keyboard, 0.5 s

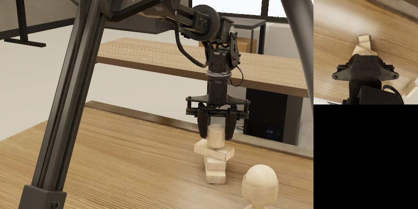R 98 281 637, 0 100 1, 98 0 -19, 29. Camera 352, 0 35 94, 100 0 0

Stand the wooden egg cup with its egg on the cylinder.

> z22
